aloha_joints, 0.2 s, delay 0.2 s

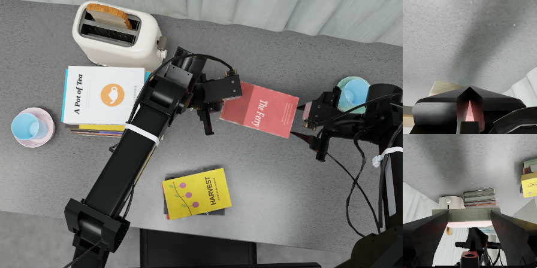R joints -18 120 93 -62 -46 -91, 417 -259 198, 20 69 -70, -95 30 3, 61. L joints -26 141 130 -55 28 49, 470 -70 191, 8 -58 -81, 99 15 -1, 0. Camera 310 -9 961, 10 -2 -99, -1 -100 2
[-0.462, 2.460, 2.262, -0.954, 0.488, 0.858, 0.00, -0.314, 2.098, 1.618, -1.087, -0.811, -1.592, 0.72]

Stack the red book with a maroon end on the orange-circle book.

[-0.381, 2.235, 2.111, -1.003, 0.687, 0.923, 0.00, -0.131, 1.993, 1.675, -1.105, -0.946, -1.430, 0.71]
